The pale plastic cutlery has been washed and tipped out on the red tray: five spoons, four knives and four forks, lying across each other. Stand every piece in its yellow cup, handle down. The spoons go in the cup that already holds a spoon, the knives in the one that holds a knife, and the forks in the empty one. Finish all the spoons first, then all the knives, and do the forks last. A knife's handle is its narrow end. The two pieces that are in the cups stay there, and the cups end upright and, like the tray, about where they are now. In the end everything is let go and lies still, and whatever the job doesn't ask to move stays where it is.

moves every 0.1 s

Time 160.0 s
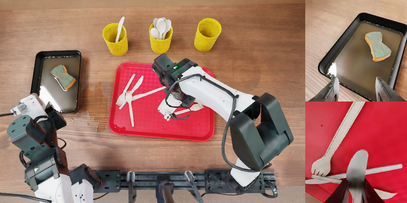C574 R527686306520598508425509565015 L411659291458551575587500548041

R487478509505501508490
R488478509505500508490
R490480507505500507490
R494485504504500505490
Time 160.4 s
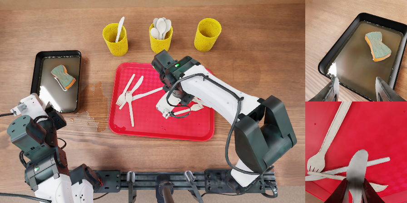C574 R525682308514598511425503566015 L411659291458551575587500548041

R496492503502500502490
R498498502
hold
R501502499
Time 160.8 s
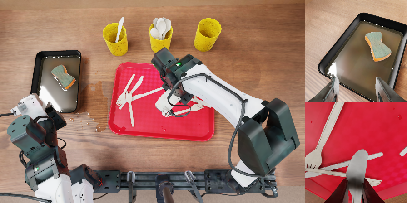C574 R524680309512598513425501566015 L411659291458551575587500548041

R501502499
R501502499
R501502499
R500502499
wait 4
R496497504498503502490
R492493508496506504490
R484486515493511509490
R480483518491515512490
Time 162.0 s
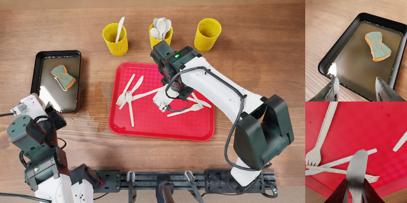C574 R522676311510599508430502571015 L411659291458551575587500548041

R475481520491518516490
R472481520491519517490
R471480519490520518490
R471480519490520519490
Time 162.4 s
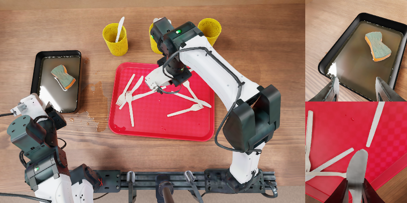C574 R514668319496600499444498583015 L411659291458551575587500548041

R471480519491521520490
R471480519491521520490
R471479518491520520490
R471479519492520520490
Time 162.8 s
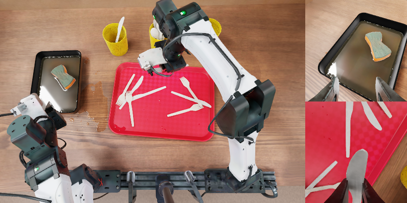C574 R507659326476597497463494593015 L411659291458551575587500548041

R471479519492520520490
R471478519492521520490
R472478519493521520490
R473479519493521520490
